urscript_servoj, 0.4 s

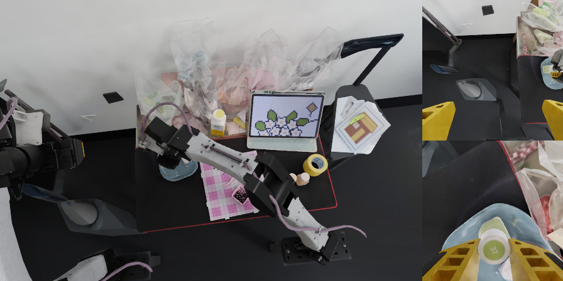R joints 51 137 118 -49 -5 -13, 332 132 56, 16 34 -93, 91 -42 0, 28. L joints 13 77 97 -83 6 11, 276 361 313, 47 2 -88, 2 -100 -1, 94. Camera 29 0 882, 39 -2 -92, -9 -100 -1
servoj([0.8971, 2.3969, 2.0596, -0.8629, -0.0826, -0.2202]) # right
rq_move(179) # right
servoj([0.2347, 1.3422, 1.6995, -1.4460, 0.0969, 0.1974]) # left
rq_move(0) # left

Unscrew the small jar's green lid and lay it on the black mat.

servoj([0.9000, 2.3030, 2.0381, -0.8721, -0.0809, -0.2178]) # right
rq_move(210) # right
